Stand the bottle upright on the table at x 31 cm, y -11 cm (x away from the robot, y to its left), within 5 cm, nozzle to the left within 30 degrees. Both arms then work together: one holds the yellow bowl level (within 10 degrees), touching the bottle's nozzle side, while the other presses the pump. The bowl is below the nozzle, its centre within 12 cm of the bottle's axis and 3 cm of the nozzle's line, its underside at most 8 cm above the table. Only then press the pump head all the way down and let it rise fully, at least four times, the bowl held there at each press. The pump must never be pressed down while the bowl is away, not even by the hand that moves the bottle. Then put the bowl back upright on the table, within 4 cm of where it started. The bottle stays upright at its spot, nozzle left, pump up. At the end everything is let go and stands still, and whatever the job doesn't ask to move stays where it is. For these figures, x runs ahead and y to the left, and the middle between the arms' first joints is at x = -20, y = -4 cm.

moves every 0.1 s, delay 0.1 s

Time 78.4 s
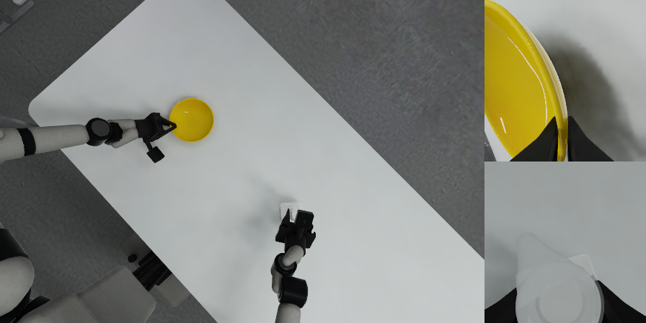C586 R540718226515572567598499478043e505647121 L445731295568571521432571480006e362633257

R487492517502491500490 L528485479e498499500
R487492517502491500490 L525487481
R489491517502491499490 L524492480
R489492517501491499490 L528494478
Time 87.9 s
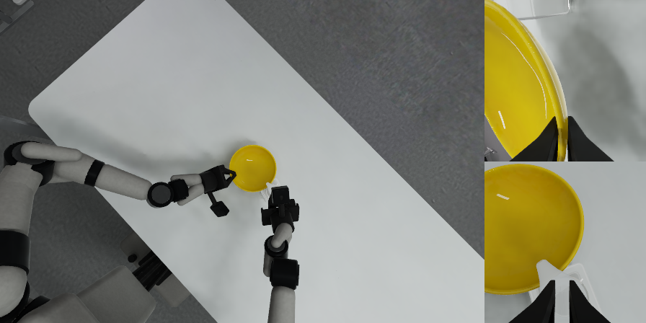C586 R523709243492570571599499512009e507645130 L494723255568570521433571479006e385651259

R502481502
R502481503
R503489499
R505496496
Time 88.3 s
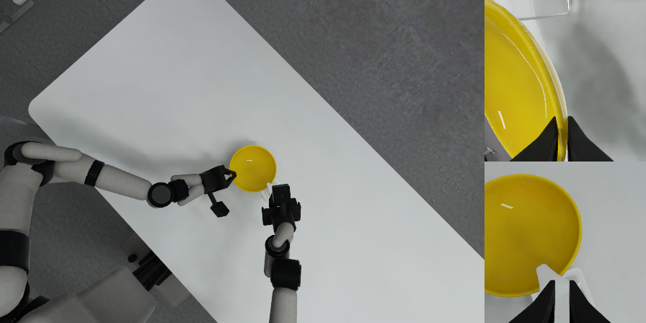C586 R523705243492571570599499512010e507642130 L494723254568570521433571480006e385651259

R504498497
R502499500
R499508501
R496517500 L500500500
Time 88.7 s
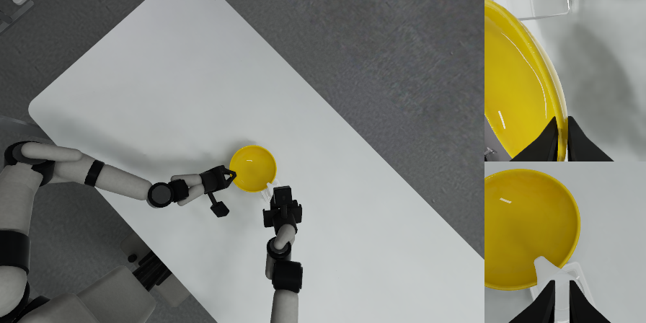C586 R524705242492571570599500513010e507642129 L494723254568570521433571480006e385651259

R497520498 L501500499
R496520498
R496514499
R496509499
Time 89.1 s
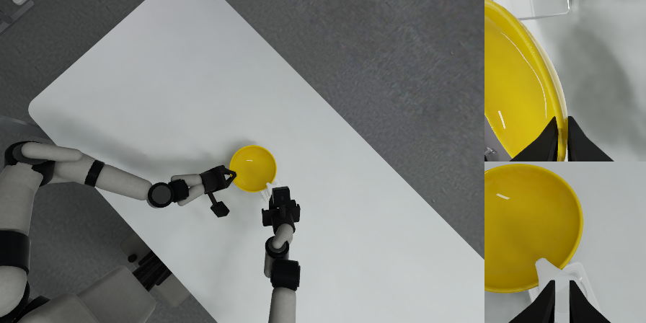C586 R523709243492570571599499512010e507644129 L494723255568570521433571480006e385651259

R497507498
R497507498
R499496500
R501486502
R501480502
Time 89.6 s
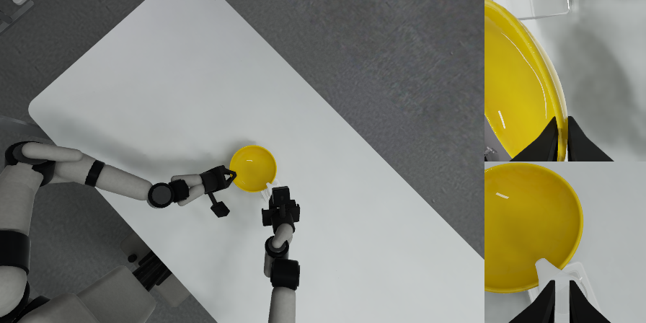C586 R523709243492570571599499512010e507644130 L494723254568571521433571479006e385651259

R503479502
R504486500
R506494497
R505497497
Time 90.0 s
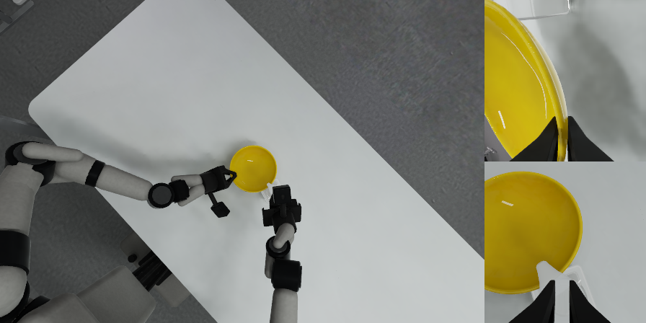C586 R523705243492571570599499513010e507642130 L494723254568570521433571479006e385651259

R503497500
R501501501
R500505501
R500508500 L500500500
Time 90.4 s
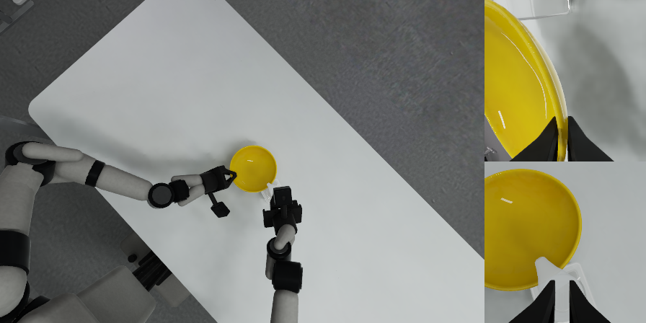C586 R523706242491571570599500513010e507642129 L494723254568570521433571479006e385651259

R500508500
R500509499
R499508499
R499507499
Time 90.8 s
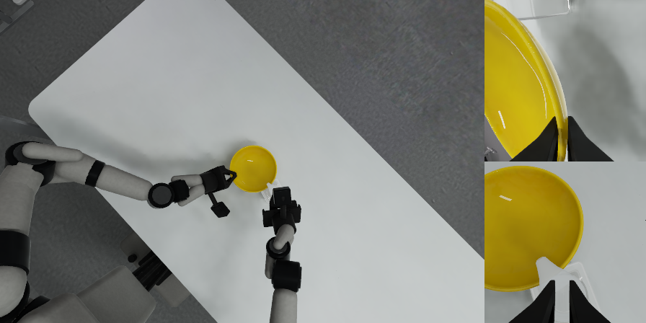C586 R523707242491570571599500512010e507643129 L494723254568570521433571479006e385651259

R498508499 L501500500
R498509499
R498509499 L501500499
R497508499
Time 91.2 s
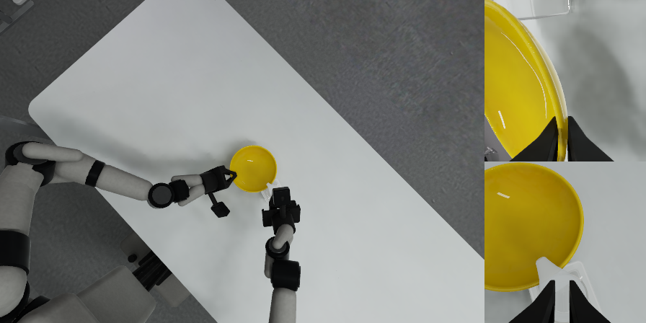C586 R523709242492570571599500512010e507644129 L494723254568570521433571480006e385651259

R497506499
R497506499
R497506499
R497506499
R497506499
R497506499
R497506499
R497506499
R497506499
R497506499
R497506499
R497506499
R497506499
R498498501
R499489503
R500480503
R503474504
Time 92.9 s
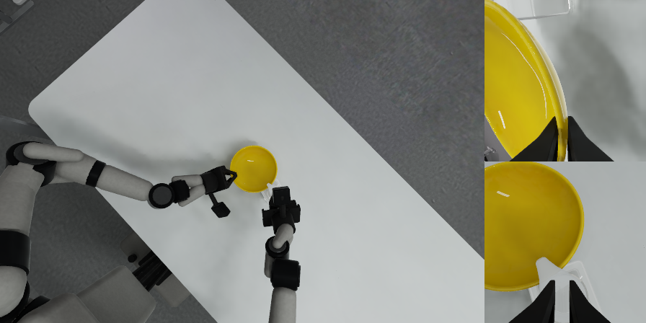C586 R523708242492571570599499512010e507643129 L495723254568570521433571479006e385651259

R502469499501500500510
R502469492500500500510 L500500500
R506475478501500500540
R507482469501501500540
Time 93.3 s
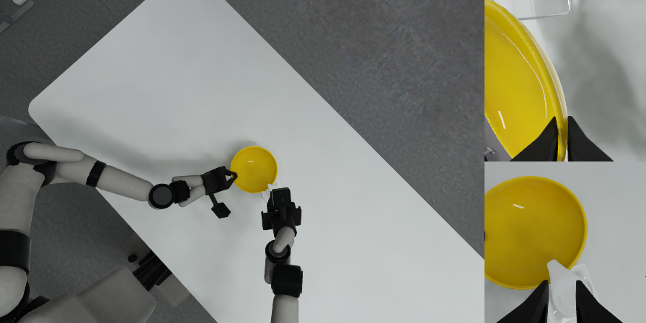C586 R522700240491572569599500513026e507638127 L495723254568570521433571480006e385651259

R508490465500501500532
R506492469501501500538 L490500511
R502493471501500500529 L480500521
R501495482500500501514 L472502530
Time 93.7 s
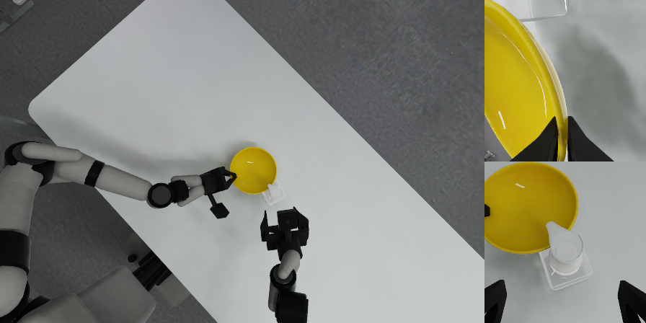C586 R525696228492571570599499513082e505631117 L493723254568571519432570480006e384650259

R502496494 L471502535
R500495502 L473502530
R499495503 L471504528
R499495503 L470504530
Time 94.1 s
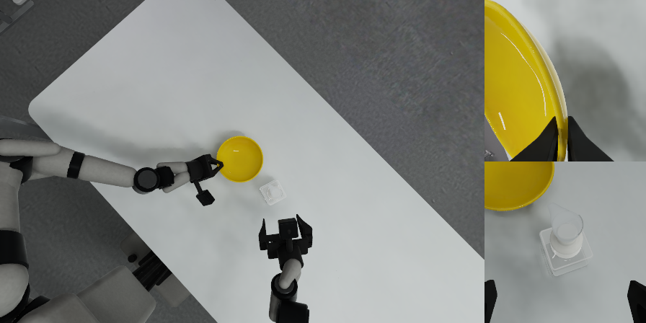C586 R525696224492572569599499512089e504629113 L482725263568571519432570480006e376645259

R499495503 L471503529
R500497502 L470504531
R500497502 L470503530
R500497501 L470504530
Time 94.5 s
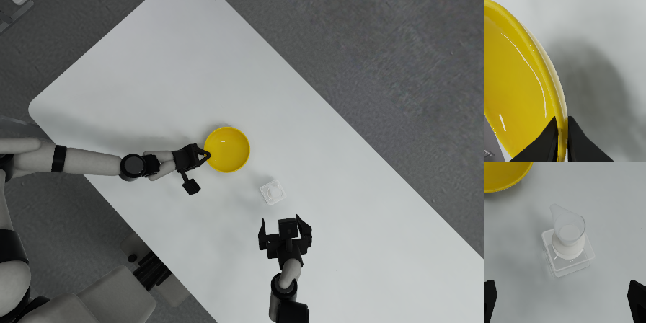C586 R525696224491571569599500512089e504629113 L470727273568571518432571480006e369639259

L470504530
L470503530
L470502529
L470502530
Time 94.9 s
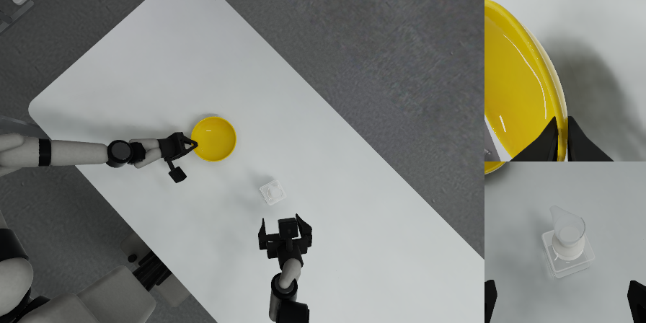C586 R525696224491571569599500512089e504629113 L461729281568571518432570480006e365636258

L470503529
L470503529
L470505528
L470507528
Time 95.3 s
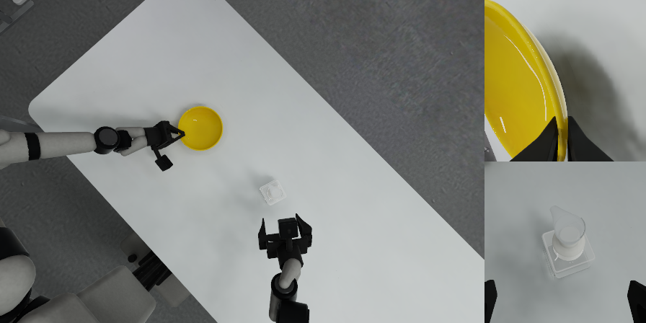C586 R525696224491571570599500512089e504629113 L450731290568571519432570480006e362635258

L478505522
L489508513
L497511507
L502507503500499498516
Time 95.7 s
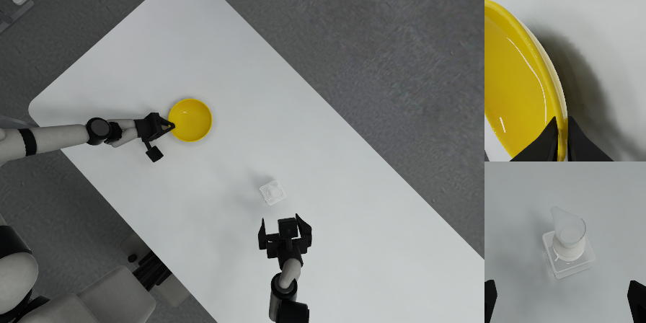C586 R525696224491571570599500512089e504629113 L442735297567572520431570479006e362636257

L501502503500499499516
L498501504500499500513
L498500505
L498500505
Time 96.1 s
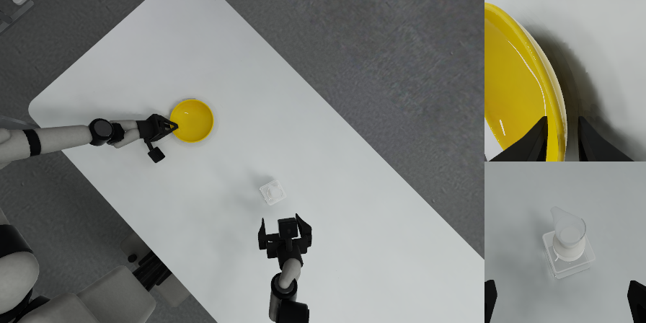C586 R525695224491571570599500512089e504629113 L443736296568571519432571479021e362637258

L498499504
L498500503
L490491500
L482482497
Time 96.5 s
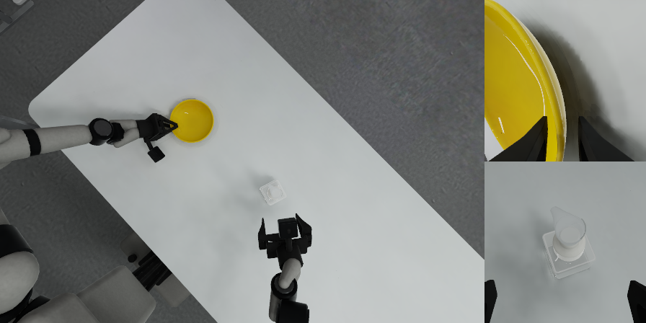C586 R525695224491571570599500513089e504629113 L443736297568571520432571479021e362637257

L479475496501500500527
L483474498501500499527
L489476499501500498514
L490481498
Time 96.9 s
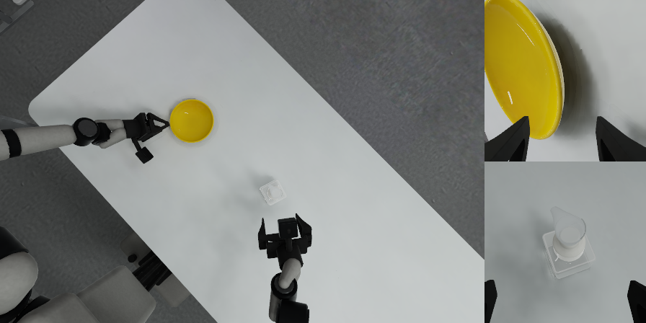C586 R525695224491571570599500513089e504629113 L435728296567571521432571479046e357628255

L493486497
L495488498500500500517
L496488498500500499517
L496490497500500499509
